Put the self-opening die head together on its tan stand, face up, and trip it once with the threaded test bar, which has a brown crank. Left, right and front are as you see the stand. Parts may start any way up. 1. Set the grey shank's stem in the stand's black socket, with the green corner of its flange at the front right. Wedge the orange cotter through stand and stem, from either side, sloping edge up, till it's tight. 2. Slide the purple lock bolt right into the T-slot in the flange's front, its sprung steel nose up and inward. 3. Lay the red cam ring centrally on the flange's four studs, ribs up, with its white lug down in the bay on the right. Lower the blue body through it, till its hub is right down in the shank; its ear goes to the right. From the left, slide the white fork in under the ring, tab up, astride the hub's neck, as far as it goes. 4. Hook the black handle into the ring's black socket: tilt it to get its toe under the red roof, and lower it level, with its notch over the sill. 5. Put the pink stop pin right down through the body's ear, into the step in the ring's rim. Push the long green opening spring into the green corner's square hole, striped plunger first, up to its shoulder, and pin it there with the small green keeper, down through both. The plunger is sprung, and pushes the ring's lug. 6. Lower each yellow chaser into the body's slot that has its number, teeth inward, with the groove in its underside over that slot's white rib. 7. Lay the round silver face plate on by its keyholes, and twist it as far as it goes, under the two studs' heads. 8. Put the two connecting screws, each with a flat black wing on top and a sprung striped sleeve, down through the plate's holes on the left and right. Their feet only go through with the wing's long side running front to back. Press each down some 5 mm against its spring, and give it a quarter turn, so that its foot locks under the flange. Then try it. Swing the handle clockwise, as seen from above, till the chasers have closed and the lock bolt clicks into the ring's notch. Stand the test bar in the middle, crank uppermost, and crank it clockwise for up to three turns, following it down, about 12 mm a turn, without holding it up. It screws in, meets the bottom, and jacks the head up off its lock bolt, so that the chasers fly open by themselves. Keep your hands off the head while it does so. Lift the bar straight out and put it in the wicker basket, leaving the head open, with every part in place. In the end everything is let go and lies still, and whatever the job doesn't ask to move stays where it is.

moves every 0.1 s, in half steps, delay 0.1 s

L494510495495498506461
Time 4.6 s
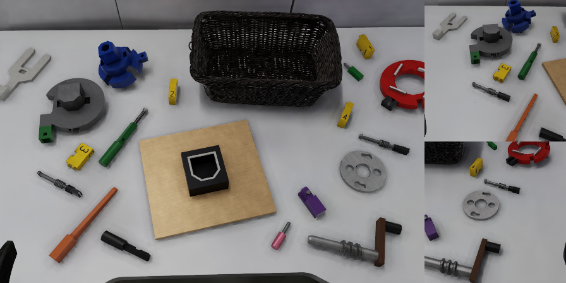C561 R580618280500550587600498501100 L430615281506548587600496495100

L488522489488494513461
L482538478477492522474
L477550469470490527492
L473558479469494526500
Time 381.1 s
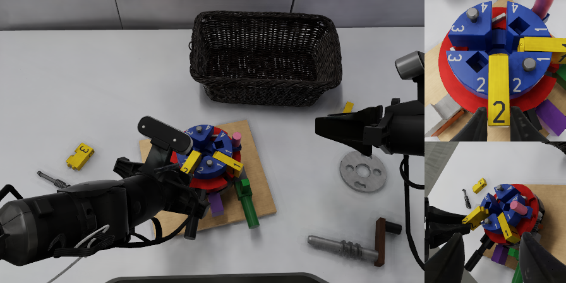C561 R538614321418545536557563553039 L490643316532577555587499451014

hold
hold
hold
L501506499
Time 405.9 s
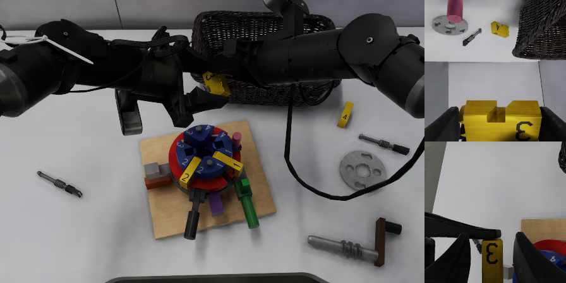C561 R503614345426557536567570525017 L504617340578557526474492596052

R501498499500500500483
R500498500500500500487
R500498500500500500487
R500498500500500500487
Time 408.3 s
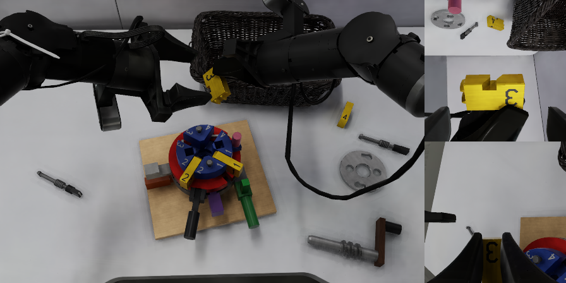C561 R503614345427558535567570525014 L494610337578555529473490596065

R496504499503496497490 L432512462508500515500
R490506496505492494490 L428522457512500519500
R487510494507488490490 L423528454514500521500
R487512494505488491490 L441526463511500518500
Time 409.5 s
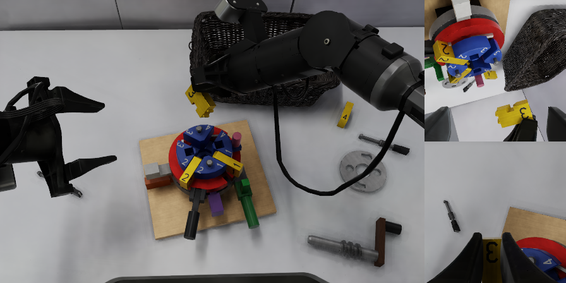C561 R495619341433569527571549551014 L464618318561565544474464590065

R470536486520466466490 L476528476502502513500
R470540486522464463490 L485522487500502508500
R471540487524464465490 L493516493
R475538489524466465490 L497514494
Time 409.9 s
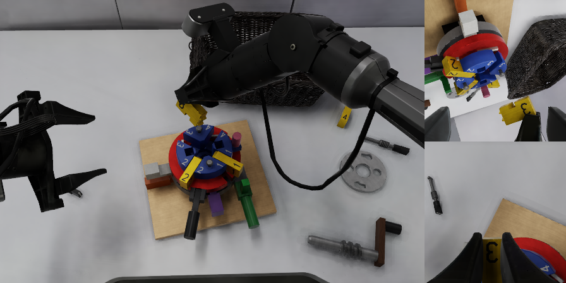C561 R490624339441577523566530569014 L462620316559567546476461589065

R475534491524468465490 L497512494
R478532494524470465490 L497512494
R481530497522474469490 L498512496
R486530498518476474490 L498512496
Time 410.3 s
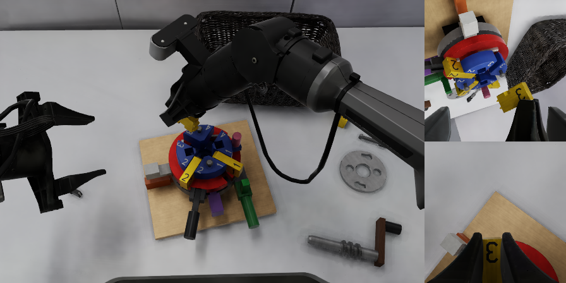C561 R486628338450583524557510582014 L462620315559567546476461589065

R490532499513482480490 L498512496
R494532500509488487490 L498512496
R496530502507492490490 L498512496
R496524502504496493490 L498512496
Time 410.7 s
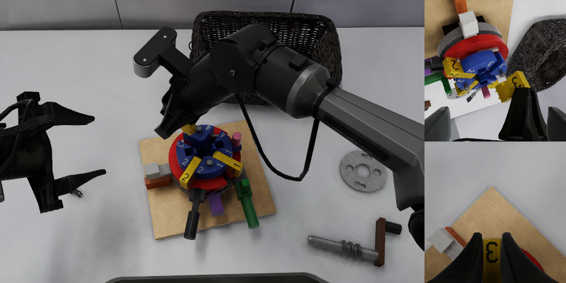C561 R484632338455586525551501586014 L462620315559567546476461589065

R499526501504498496490 L498512496
R499526501 L497508497
R499528501 L499506499
R499528501
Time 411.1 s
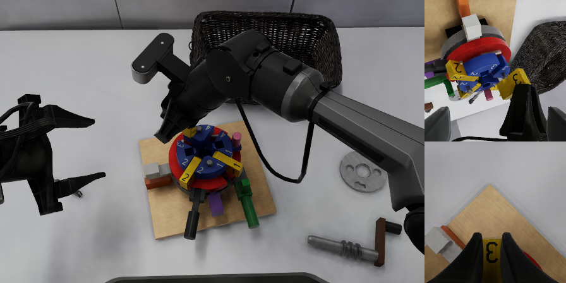C561 R484634338456586526550500586014 L461621315558568545477461589065

R499524501
R500520500
R500516500
R499514499
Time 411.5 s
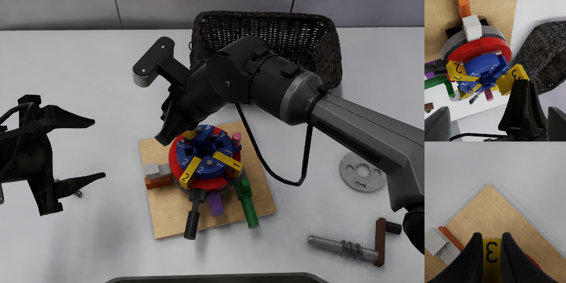C561 R484635338456586526550500586013 L461621315558568545477461589065

R500514500
R500514500
R500512500
R500512500
R500514500
R500514500
R500514500
R500514500
R500514500
R501510499
R501506499
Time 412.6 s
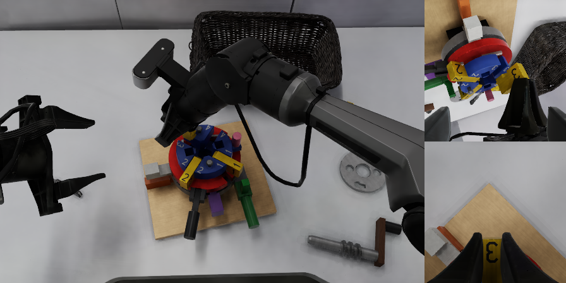C561 R484637338456586526550499587014 L461621315558568545477461589065

hold
hold
hold
R503506503
R507510504499500501490
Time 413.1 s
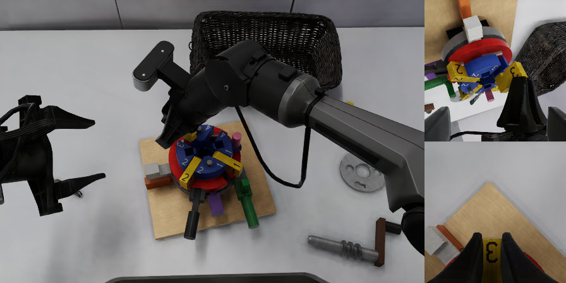C561 R484637338456586526550499587014 L461621315558568545477461589065

R506516505
R506520505
R500514500
R497510497
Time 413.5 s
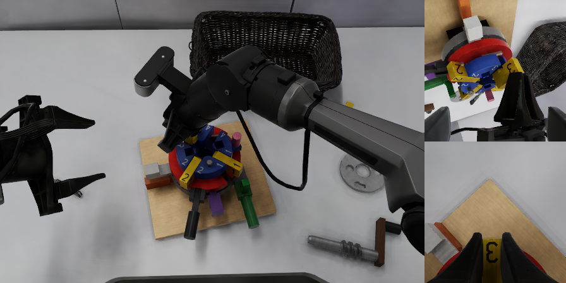C561 R484640337456586526548498588014 L461621315558568545477461589065

R497506494
R498504496
R498504496
R497502494
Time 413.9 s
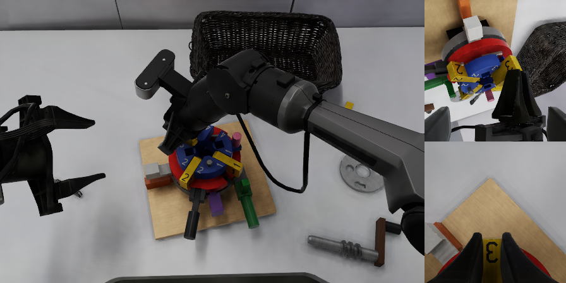C561 R484641337456586526549499587014 L461621315558568545477461589065

R495502493
R495502490
R497502494
R500504500
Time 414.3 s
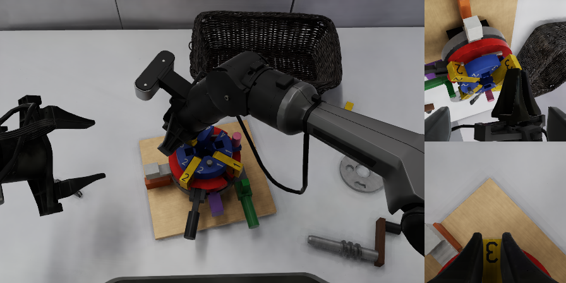C561 R484641337456586527549498587014 L461621315558568545477461589065

R503502503
R504502504
R504502504
hold
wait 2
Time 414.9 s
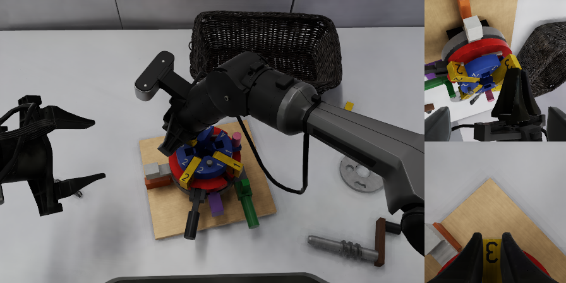C561 R484641337456586526548498587014 L461621315558568545477461589065

hold
hold
hold
hold
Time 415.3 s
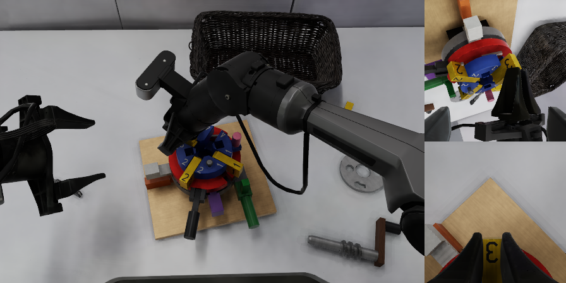C561 R484641337456586526549499587014 L461621315558568545477461589065

R503508500
R503514500
R506520500
R504522501
R501516501
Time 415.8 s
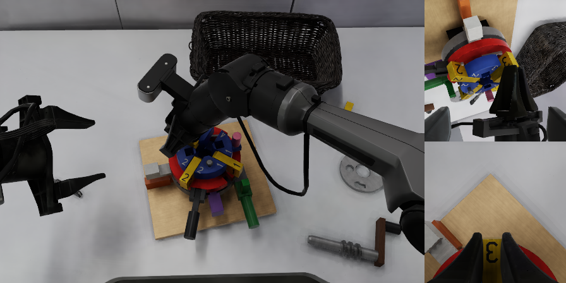C561 R485644337456586525549500587014 L461621315558568545477461589065

R500512503
R500508503
R500508503
R500508503
